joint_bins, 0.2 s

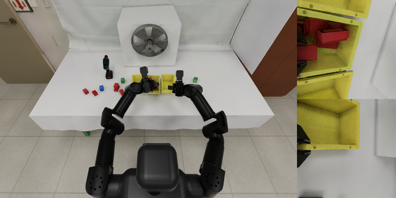R joints -80 -28 58 -64 -103 53 -53, 714 -201 69, 77 -3 -64, -4 -100 0, 10. L joints -84 4 -57 -40 114 42 49, 721 -32 74, 66 -30 -69, -2 -92 38, 31. Camera -94 18 923, 62 0 -78, -1 -100 -1

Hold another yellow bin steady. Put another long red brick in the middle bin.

128 128 128 128 128 128 128 0 127 130 117 126 137 123 126 0
